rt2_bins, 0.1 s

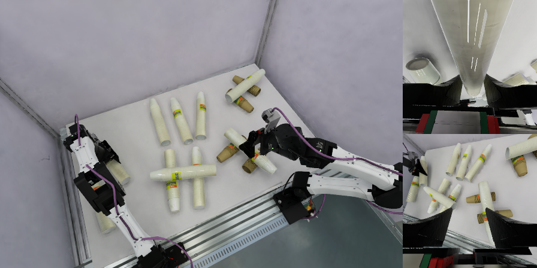R 218 -165 221, 84 30 -45, 19 -94 -28, 85. L 447 358 40, 12 -16 -98, 28 -94 19, 48. Camera -98 181 1002, 47 -22 -86, -43 -90 0

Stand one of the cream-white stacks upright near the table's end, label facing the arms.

0 128 128 128 128 128 128 0 139 130 137 146 115 129 159
